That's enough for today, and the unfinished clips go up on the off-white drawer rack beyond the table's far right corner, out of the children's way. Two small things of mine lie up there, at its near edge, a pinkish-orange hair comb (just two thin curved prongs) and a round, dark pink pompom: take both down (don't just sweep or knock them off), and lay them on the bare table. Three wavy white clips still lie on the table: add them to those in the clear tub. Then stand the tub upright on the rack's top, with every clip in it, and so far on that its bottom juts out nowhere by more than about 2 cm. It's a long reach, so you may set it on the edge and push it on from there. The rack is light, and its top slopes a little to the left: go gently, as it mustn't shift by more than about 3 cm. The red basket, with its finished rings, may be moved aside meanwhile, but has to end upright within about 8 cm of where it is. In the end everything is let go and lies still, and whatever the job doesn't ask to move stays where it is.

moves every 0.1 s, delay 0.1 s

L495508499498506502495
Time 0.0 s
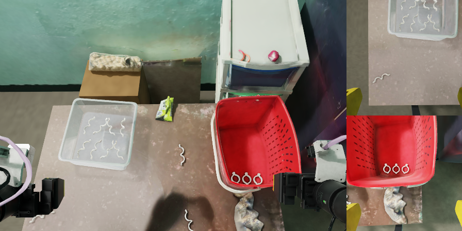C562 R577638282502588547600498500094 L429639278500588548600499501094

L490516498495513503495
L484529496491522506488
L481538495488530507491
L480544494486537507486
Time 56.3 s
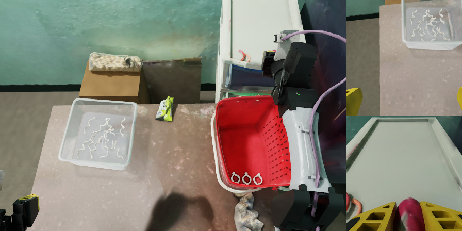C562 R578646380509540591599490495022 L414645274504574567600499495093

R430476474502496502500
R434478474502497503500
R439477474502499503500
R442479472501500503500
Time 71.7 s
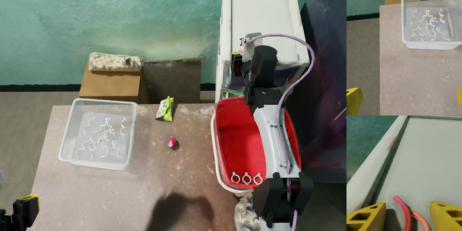C562 R563658391500536593599487505040 L414645274504574567600499495094

R499511495495500501492
R499511495495500501492
R499511495495500501492
R499511495495500501492
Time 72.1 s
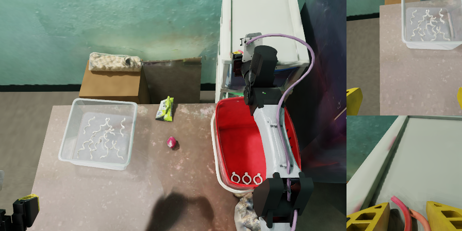C562 R563658391500536593599487505035 L414645274504574567600499495094

R499511496495500501495
R499510496496500501495
R499510497496499501506
R499510497496499500500
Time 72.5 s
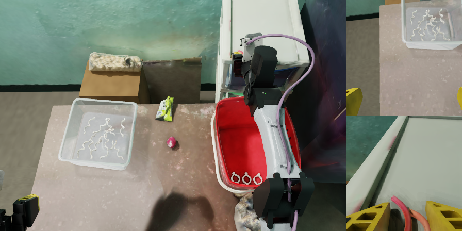C562 R563658391500537593599487505035 L414645274504574567600499495094

R500510498496499500500
R499510497496499500500
R499510497496499500500
R499511498496499500500
R500511498496500500500
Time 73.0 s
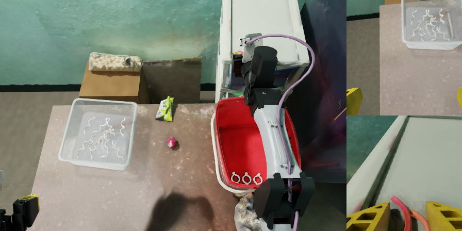C562 R563658390500537593599487505035 L414645274504574567600499495094

R500510498496500500500
R500500495497500501500
R500488492498500501500
R499474488500500501500
R498460485502500502500
R491452479504500502500
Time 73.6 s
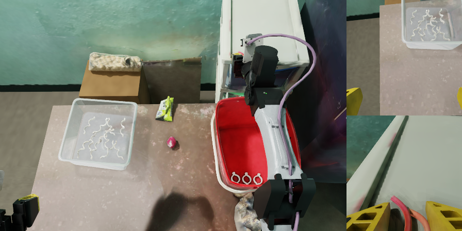C562 R563658388500541591599489505035 L414645274504574567600499495094

R484444475506500502500
R471446466506499502500
R461451462506499502500
R455461457505499502500
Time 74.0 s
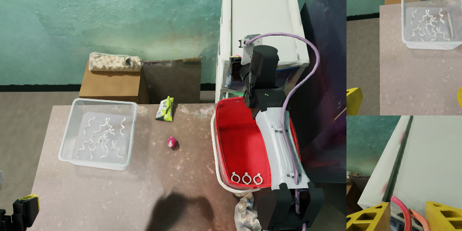C562 R555652378498546589599491507035 L414645274504574567600499495094

R453465458506500502500
R453467458506501502500
R455466458506502503500
R456466458506502503500
